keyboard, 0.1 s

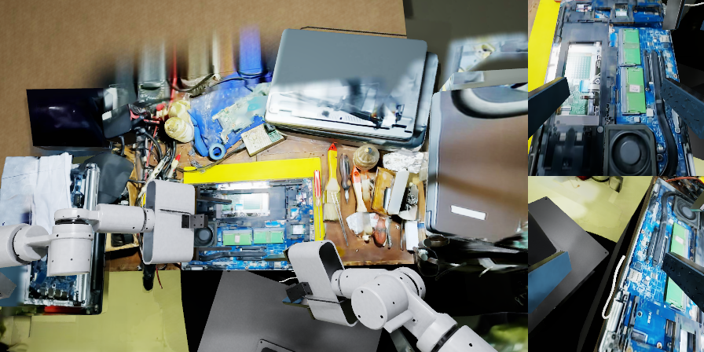R -100 842 -92, -70 71 -6, -35 -28 89, 94. L -222 820 28, 63 77 -2, 2 -4 -100, 94. Camera 889, -16 97 16, 99 16 0

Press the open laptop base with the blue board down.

R> r1
